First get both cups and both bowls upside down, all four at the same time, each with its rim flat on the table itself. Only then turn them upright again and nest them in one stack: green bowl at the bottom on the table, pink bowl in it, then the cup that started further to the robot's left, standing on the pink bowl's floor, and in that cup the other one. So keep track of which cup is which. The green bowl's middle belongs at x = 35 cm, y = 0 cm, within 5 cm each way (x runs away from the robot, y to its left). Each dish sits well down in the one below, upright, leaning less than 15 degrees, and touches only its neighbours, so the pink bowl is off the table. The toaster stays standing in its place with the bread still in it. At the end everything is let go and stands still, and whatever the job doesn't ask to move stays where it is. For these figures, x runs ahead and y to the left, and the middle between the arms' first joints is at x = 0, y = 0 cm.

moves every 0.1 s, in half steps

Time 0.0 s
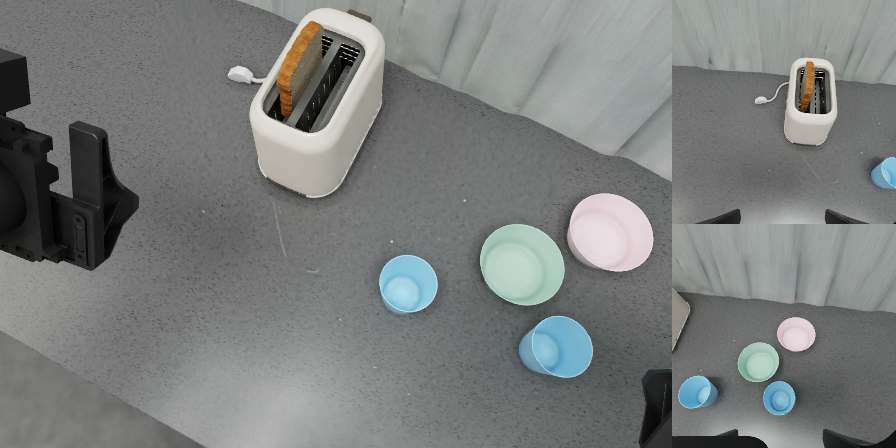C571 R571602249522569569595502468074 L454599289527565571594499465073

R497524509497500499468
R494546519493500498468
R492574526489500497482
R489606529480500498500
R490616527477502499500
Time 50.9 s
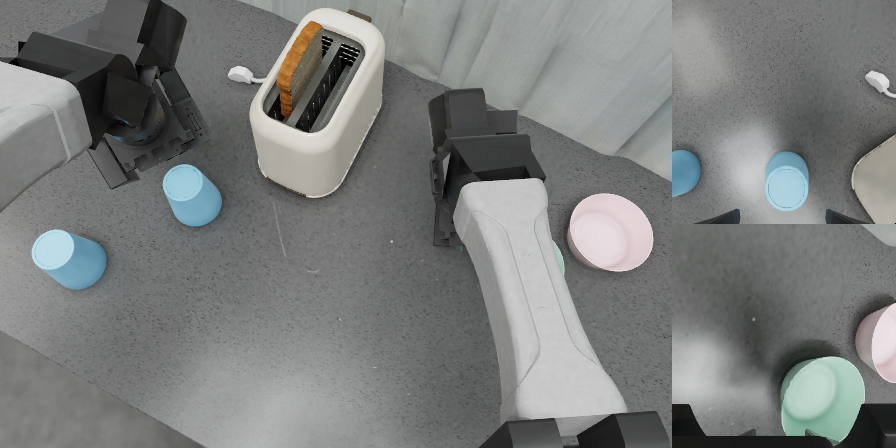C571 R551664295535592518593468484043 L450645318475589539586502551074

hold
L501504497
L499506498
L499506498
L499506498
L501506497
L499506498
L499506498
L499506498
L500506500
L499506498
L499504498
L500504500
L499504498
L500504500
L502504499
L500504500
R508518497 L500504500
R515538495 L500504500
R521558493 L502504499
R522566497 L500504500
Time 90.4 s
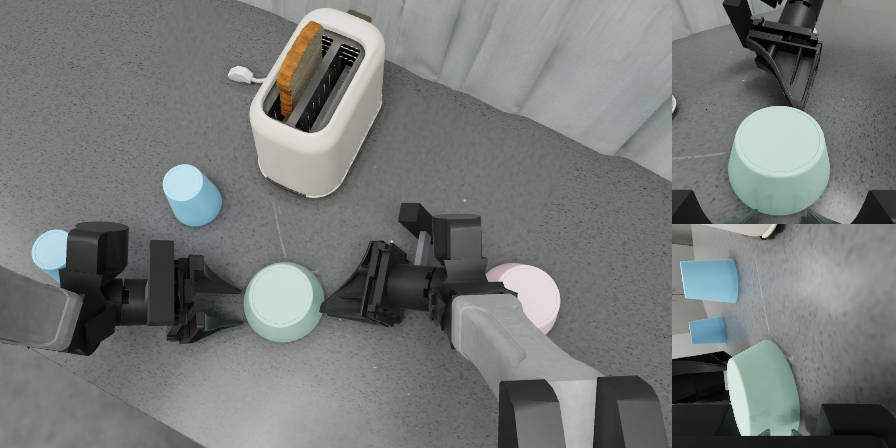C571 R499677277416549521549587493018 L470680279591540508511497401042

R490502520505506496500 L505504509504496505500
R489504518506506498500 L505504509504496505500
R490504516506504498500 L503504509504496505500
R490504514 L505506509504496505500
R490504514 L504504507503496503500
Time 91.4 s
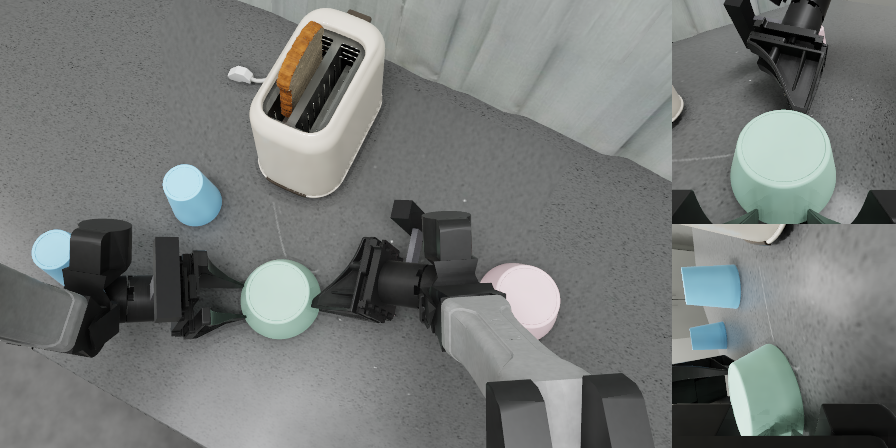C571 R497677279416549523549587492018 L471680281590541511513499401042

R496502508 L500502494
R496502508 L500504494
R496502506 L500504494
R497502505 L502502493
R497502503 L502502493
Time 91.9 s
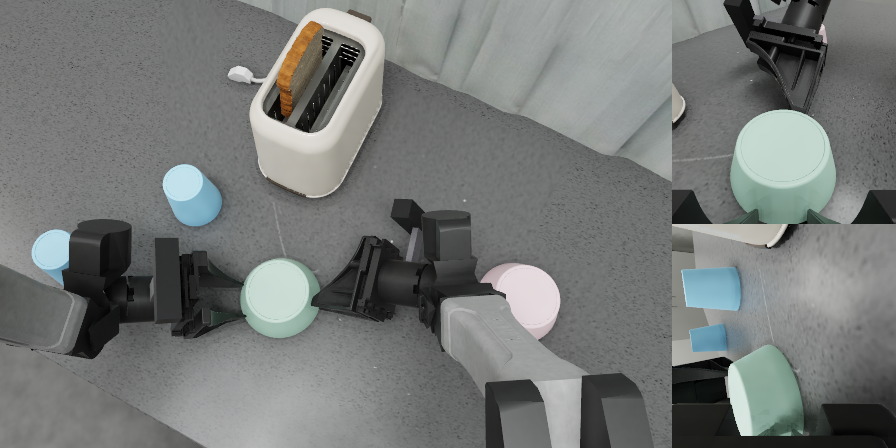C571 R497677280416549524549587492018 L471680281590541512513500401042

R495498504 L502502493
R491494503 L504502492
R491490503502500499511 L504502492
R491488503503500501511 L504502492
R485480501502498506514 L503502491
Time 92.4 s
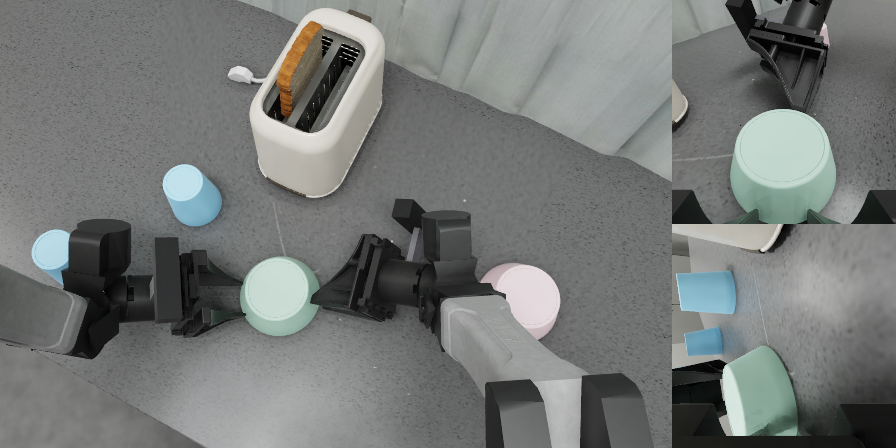C571 R497678280418551526551586491029 L471680281590542513514501401042

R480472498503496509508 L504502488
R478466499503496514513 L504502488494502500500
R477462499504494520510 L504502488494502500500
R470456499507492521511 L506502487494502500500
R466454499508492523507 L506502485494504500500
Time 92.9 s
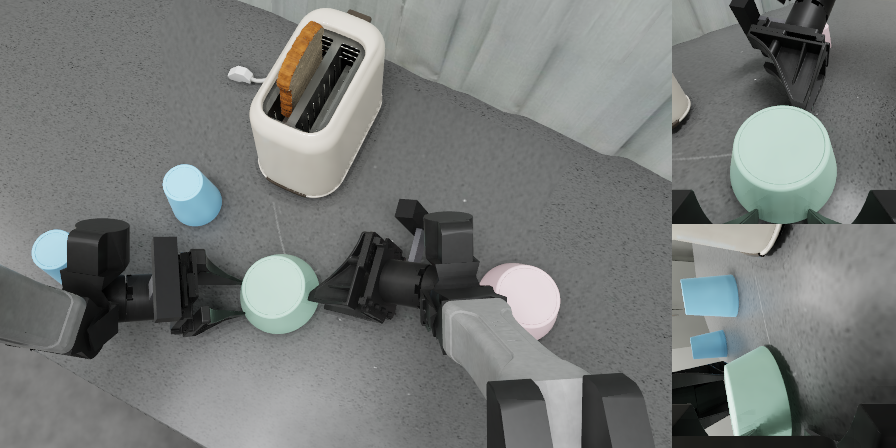C571 R497677281417549527548587489042 L470680282590542514514502401042

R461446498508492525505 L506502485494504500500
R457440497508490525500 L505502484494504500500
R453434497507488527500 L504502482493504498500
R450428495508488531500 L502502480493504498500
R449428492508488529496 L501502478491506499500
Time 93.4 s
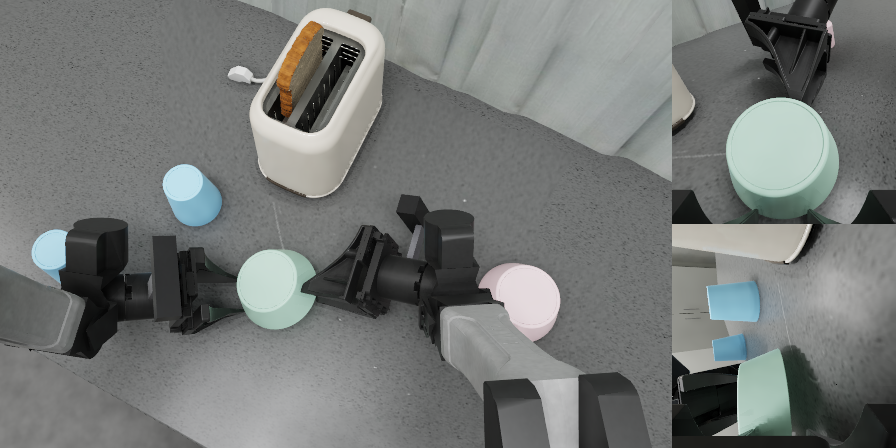C571 R494672282413539530538592491044 L470681283589543515515503401042

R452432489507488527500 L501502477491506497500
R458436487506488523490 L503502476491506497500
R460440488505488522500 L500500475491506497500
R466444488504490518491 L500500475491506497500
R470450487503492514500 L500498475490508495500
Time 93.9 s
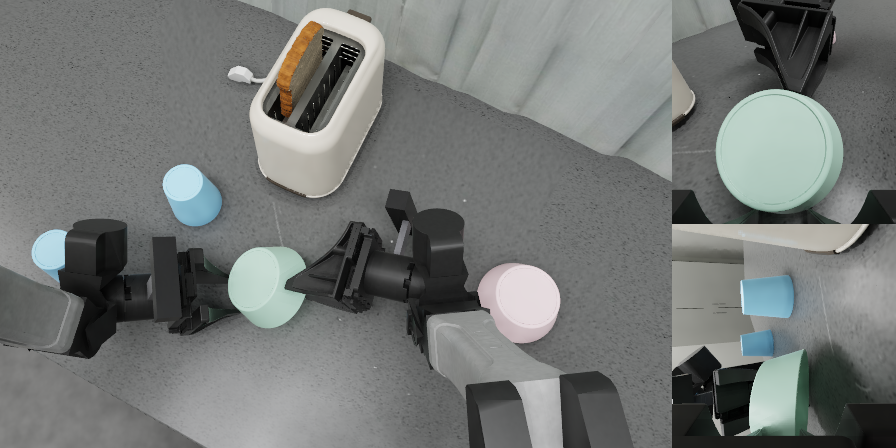C571 R488666282408528529528596494030 L469681283589544515516503401042

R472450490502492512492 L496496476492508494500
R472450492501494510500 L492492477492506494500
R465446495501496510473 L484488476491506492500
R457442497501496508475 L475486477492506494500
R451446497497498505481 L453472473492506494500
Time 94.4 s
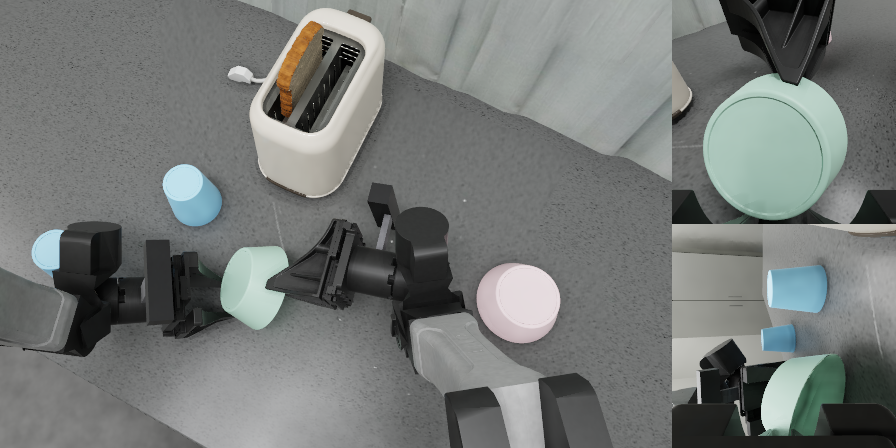C571 R481659282405520526520598498013 L467682281589543513514501401041

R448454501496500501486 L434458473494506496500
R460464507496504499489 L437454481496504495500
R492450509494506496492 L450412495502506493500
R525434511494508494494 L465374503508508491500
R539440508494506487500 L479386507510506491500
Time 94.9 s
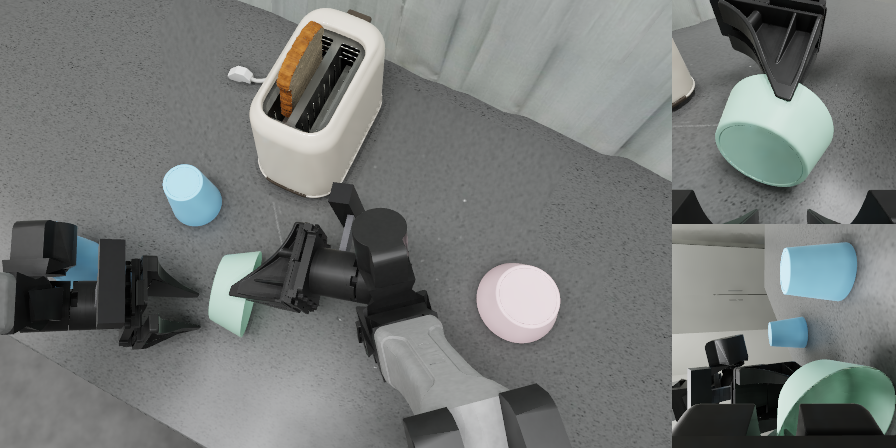C571 R472655279405522523522597496004 L456672277589545510513497401041

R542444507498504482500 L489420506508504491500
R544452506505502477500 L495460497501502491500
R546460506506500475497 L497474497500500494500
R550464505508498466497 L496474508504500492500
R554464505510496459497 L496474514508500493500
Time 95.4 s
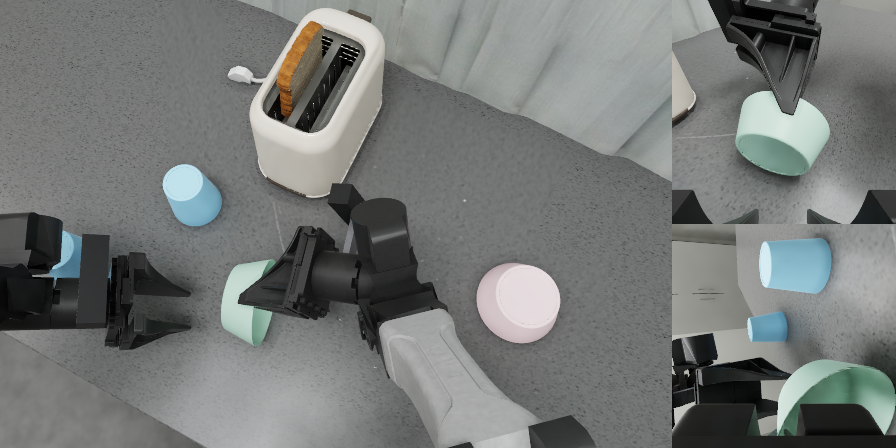C571 R475656277410539521538592493004 L456668275589544508511495401041

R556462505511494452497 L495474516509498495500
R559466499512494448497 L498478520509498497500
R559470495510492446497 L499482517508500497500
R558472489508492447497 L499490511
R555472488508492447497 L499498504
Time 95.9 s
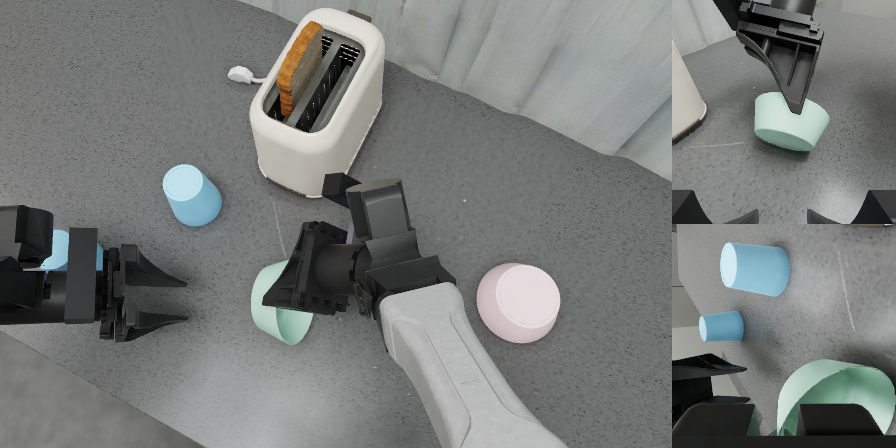C571 R482659277426564520565576498004 L455665278590542510511499401041

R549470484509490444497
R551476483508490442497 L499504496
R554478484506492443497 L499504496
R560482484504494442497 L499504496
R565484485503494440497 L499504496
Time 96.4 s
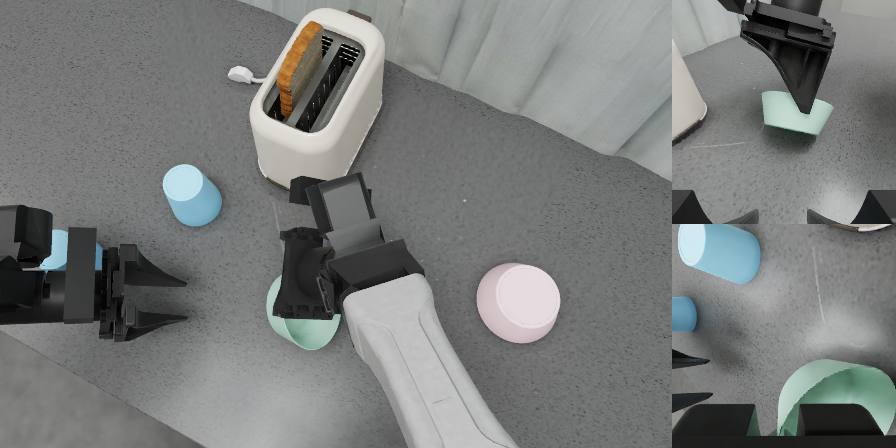C571 R485662274450585518586550505004 L455664278590541510511499401041

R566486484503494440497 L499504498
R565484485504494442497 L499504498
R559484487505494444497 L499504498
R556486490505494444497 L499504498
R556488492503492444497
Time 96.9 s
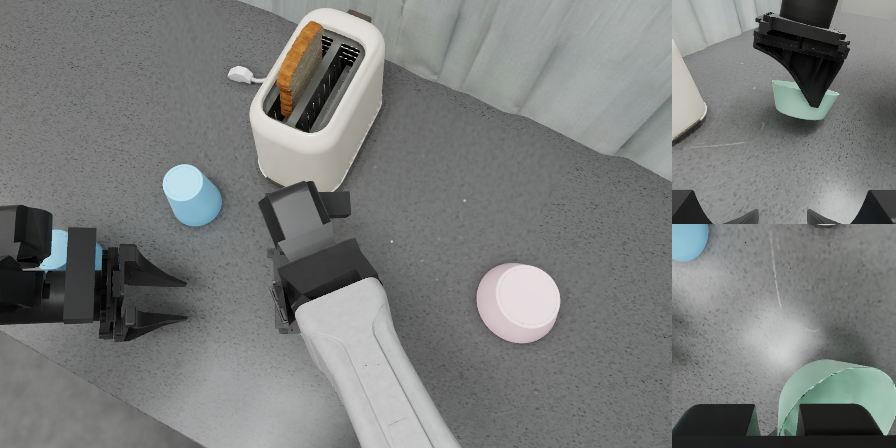C571 R492664271482596519598516511004 L455664278590541510511499401041

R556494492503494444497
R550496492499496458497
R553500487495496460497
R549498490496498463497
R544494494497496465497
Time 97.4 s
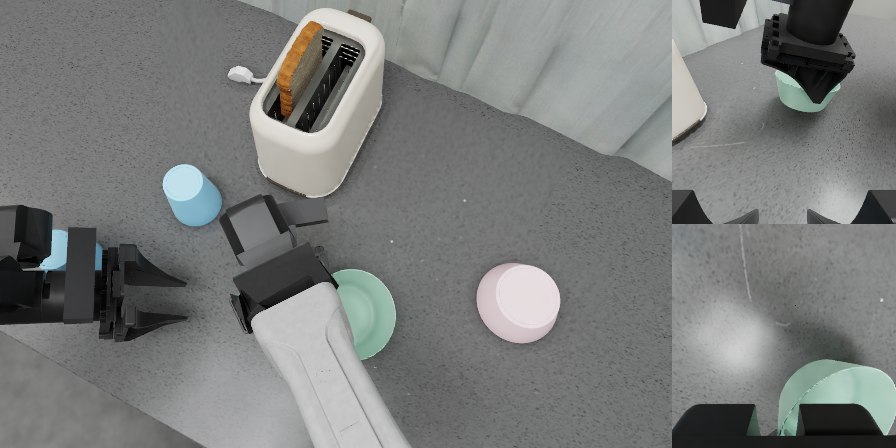C571 R497666269507598521598490514004 L455664278590541510511499401041

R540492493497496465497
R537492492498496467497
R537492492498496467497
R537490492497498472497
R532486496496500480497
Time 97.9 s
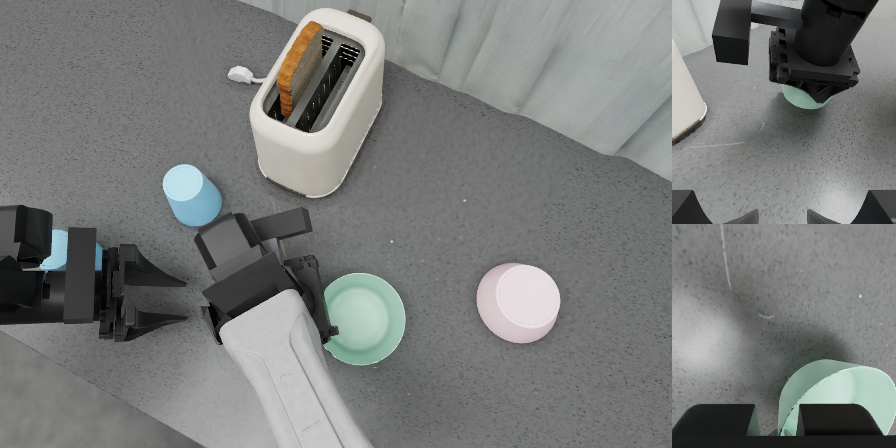C571 R499668268525594522594471517004 L455665278590541510511499401041

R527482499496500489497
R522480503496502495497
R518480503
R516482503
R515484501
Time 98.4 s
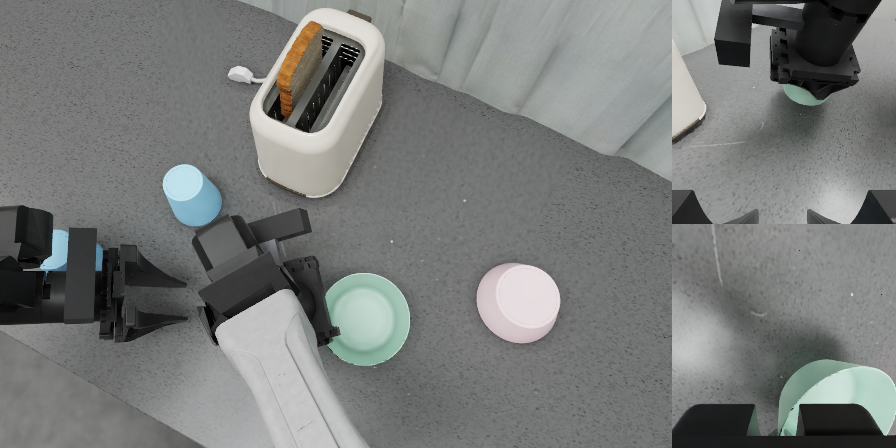C571 R501668268528593522593468517004 L455665278590542510511498401041

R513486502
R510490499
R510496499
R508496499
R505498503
